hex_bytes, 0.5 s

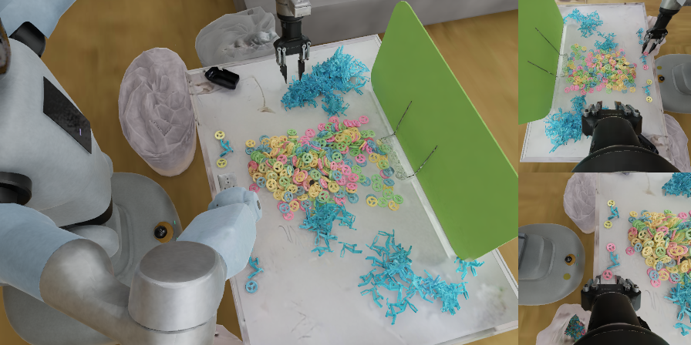R -67 993 375, -7 95 29, 97 0 23, 40. L 92 829 723, 8 95 -29, -97 1 -23, 37. Camera 1005, 0 89 46, 100 0 0

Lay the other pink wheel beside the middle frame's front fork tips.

7F98127F180080080099C7F48018018017F8802A11
